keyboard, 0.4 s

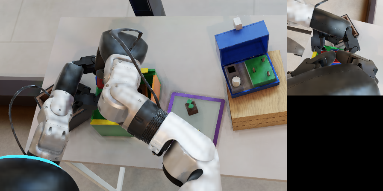R -242 685 389, -64 76 -8, -12 0 99, 1, tips -19 86 124, -17 91 119, -51 43 53. L -243 741 388, 81 57 13, -12 -6 99, 19, tips 19 69 125, 15 90 124, 47 33 51. Camera 854, -20 88 42, 97 23 0

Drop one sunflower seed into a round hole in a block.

R> d22 r41 s3 i1 q1 l1 z21 thumb -1 -8 3 index -2 5 2 L> d2 r22 x19
